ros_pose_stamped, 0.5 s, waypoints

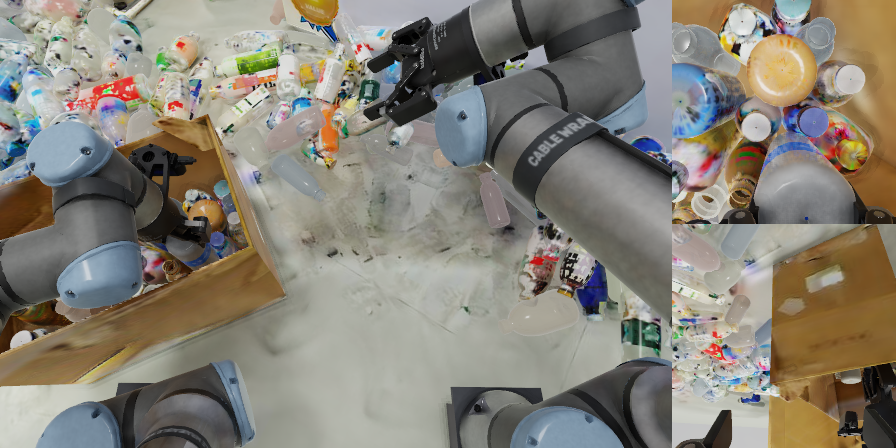R 486 -59 506, 6 76 -64, -100 9 0, 87. L 320 260 303, 3 -5 -100, -2 -100 4, 55. Camera 87 -17 961, 38 1 -93, 1 -100 0
right_pose: {position: {x: 0.4862, y: -0.0592, z: 0.5062}, orientation: {x: -0.612, y: 0.668, z: 0.288, w: 0.310}}
right_gripper: {position: 0.0870}
left_pose: {position: {x: 0.3196, y: 0.2600, z: 0.3030}, orientation: {x: 1.000, y: -0.009, z: 0.015, w: 0.022}}
left_gripper: {position: 0.0547}

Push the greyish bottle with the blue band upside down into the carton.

right_pose: {position: {x: 0.4864, y: -0.0588, z: 0.5061}, orientation: {x: -0.614, y: 0.668, z: 0.285, w: 0.309}}
right_gripper: {position: 0.0876}
left_pose: {position: {x: 0.3196, y: 0.2600, z: 0.2750}, orientation: {x: 1.000, y: -0.010, z: 0.011, w: 0.021}}
left_gripper: {position: 0.0152}
